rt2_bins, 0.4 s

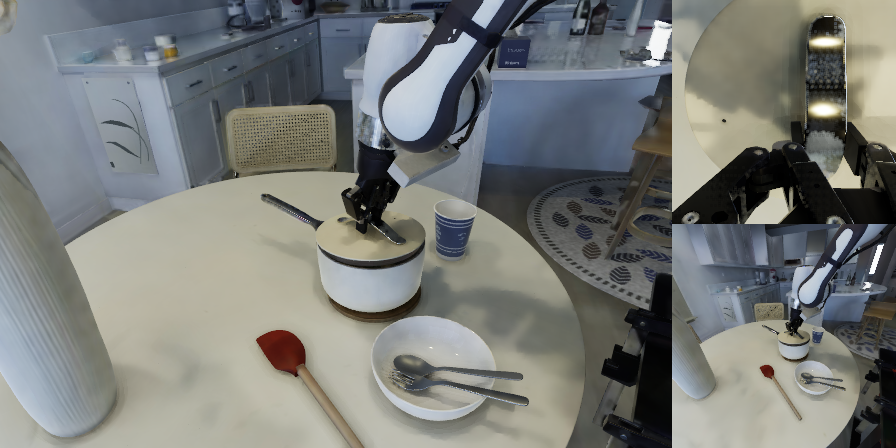R 637 -76 154, 17 -4 -98, 19 98 -1, 28. Camera 282 495 537, 52 -69 -50, -81 -58 -4

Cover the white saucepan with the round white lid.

0 127 128 125 126 122 128 254
